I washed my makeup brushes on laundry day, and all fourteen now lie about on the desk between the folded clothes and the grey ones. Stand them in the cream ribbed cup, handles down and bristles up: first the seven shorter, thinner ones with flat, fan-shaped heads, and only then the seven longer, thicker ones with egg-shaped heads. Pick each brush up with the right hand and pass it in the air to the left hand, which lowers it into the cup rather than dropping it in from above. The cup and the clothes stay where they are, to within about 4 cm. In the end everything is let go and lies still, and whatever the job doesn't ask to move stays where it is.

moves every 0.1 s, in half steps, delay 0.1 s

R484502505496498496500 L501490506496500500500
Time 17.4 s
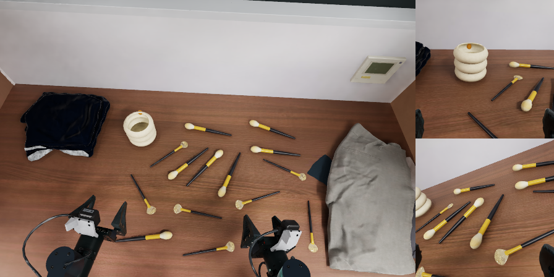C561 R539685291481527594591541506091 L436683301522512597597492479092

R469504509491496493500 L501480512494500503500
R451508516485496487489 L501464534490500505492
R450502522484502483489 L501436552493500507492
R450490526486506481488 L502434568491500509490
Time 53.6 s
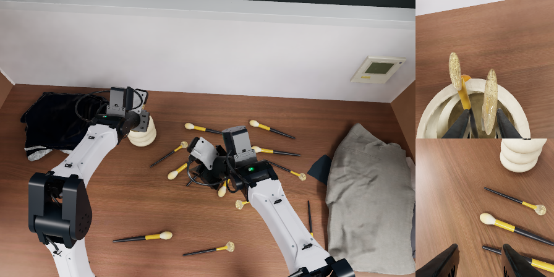C561 R491677324432567530545506589033 L446696379510577563598505479021

R465550535473548490500 L484460479502498498500
R468554543473552490500 L474436474
R468544549477556490500 L457418468508492497500
R468536553479558492500 L443406469514488497500
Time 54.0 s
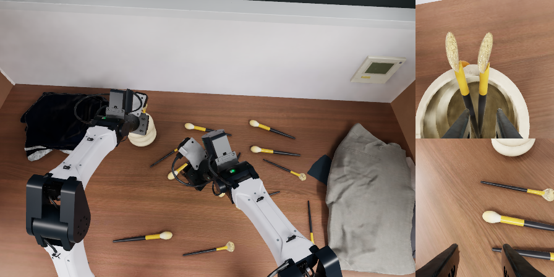C561 R485685325441574533561514578033 L445695375509579561598505479021

R466536553481560492500 L427414466514484497500
R468540551483560493500 L419426465512482497500
R468542549485562493500 L419438465512480497500
R470544549485562493500 L421440465512480495500
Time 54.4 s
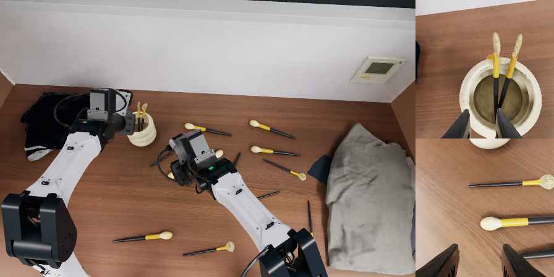C561 R479690330453580538579519558033 L436685370506576565599505486021

R468542549487562493505 L419440469512482495506
R470542547489562493505 L419438471514482495506
R468542545494562495500 L419442469516482495507
R468542545495564494500 L421444469516482495505
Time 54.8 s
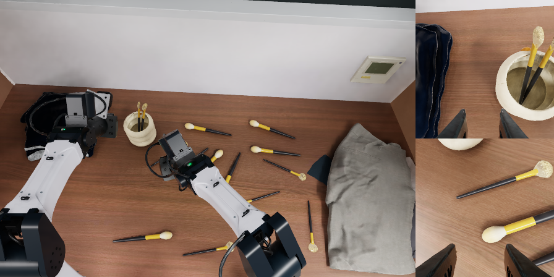C561 R473697334467585542592519534038 L423680365499573568600505495027

R472544547495564494500 L421446469515484493506
R474546548498564496500 L421446471515484493500
R478550548502564496500 L423448469515486493506
R482552548504564496500 L425450470516486495500
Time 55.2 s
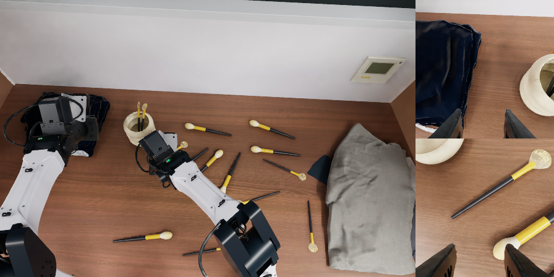C561 R467703338482588545598517506038 L410675360494570571600504505034

R488554545506564495500 L431452472514488495505
R494556547508562495500 L435456473514490495500
R500558548510558497500 L458464480512494497500
R504554546512548497500 L479470488508498497500
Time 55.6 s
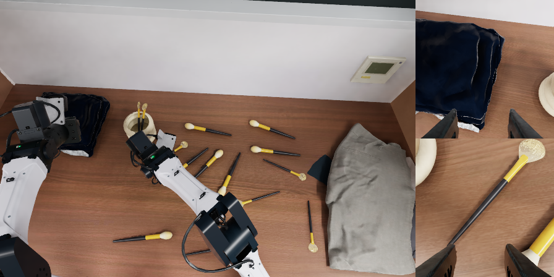C561 R465711343497588547596515478038 L399672356489567574599501513039

R507548538510538495500 L495474492506502497500
R507540532508526495500 L495474494506502499500
R505536530508516495500 L495474494506500499500
R506534526506510495500 L494474495506500499500
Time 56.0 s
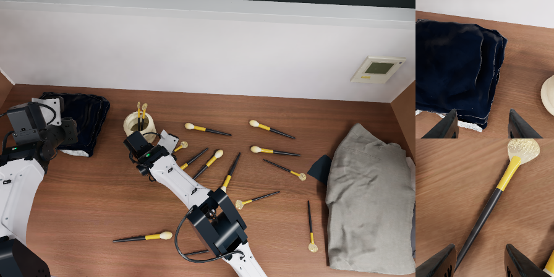C561 R465717347505587549591516463038 L398671356489566574599501513039

R506534526505506494500 L494476495506500499500
R504534526506504495500 L496482496
R502528524506504495500 L500490498
R506530522503504494500
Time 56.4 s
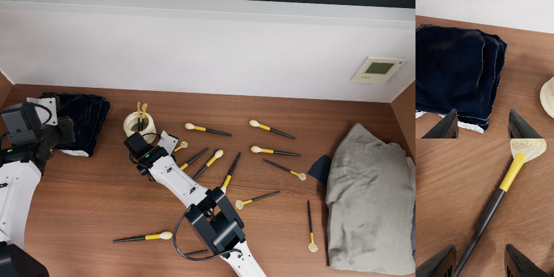C561 R464719348505587549591517462038 L397668355490564576599500514039

R508534523503504494500
R510532523503504494500
R510528523503504494500
R510522521503504494500
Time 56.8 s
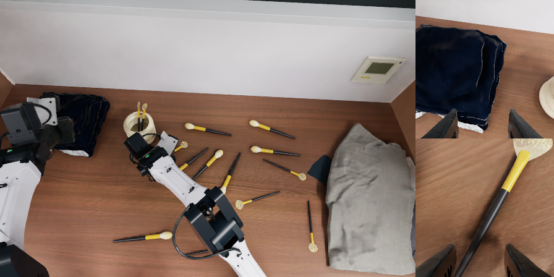C561 R464721349505587549591516462038 L398668355490564576599500513039

R508520519505504494500
R508520517503504494500
R510522517503504494500
R509518515503502494500
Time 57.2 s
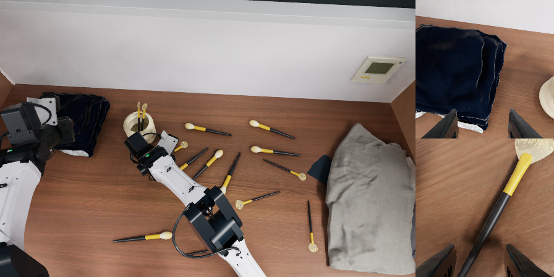C561 R464722350506587550591516461038 L398668355490564576599500513039

R509510509
R506508505
R504508502
R502506500
